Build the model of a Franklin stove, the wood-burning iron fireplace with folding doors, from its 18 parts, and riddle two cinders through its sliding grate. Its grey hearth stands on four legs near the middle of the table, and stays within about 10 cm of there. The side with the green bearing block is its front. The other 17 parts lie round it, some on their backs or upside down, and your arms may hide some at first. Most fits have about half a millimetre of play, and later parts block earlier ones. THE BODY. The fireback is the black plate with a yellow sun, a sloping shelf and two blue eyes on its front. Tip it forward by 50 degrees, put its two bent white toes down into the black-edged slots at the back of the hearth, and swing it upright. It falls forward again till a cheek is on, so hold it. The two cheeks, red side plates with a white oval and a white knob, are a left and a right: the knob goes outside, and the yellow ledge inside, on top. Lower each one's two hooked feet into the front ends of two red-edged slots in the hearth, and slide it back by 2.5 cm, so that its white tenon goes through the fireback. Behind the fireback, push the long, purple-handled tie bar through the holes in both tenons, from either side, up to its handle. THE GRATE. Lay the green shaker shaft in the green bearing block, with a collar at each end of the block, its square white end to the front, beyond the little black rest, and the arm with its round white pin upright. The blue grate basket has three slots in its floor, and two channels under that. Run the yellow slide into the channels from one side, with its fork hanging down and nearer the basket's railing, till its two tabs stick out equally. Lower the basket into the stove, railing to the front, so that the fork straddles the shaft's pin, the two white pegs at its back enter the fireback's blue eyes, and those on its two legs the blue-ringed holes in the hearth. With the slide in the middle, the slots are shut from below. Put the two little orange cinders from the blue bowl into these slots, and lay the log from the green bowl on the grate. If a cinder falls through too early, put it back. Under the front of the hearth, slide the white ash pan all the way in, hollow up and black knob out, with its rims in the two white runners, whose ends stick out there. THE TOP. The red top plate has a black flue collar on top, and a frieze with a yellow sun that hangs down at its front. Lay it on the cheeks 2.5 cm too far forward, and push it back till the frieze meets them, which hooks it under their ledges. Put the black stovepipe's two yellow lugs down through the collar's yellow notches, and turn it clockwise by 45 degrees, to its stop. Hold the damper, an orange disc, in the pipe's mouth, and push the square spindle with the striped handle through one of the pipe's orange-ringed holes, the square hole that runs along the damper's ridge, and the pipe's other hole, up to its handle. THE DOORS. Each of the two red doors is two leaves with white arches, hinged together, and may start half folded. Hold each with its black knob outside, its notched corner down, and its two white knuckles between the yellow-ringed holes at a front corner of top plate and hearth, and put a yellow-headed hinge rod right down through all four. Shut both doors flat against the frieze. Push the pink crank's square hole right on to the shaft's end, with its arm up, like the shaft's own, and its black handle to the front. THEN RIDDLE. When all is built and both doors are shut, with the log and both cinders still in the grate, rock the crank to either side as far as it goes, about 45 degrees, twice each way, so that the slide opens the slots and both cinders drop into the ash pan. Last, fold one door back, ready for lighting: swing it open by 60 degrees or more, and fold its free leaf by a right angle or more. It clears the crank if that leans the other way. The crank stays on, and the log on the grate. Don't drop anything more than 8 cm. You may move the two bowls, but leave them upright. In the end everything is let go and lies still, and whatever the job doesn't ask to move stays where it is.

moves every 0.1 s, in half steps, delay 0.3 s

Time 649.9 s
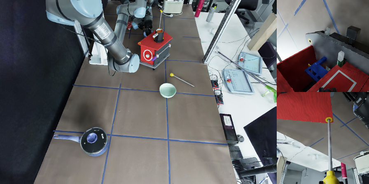C555 R547649564561562549437501578028 L525716548507556417548571552016

R500514500
R500514500
R500514500
R500514500
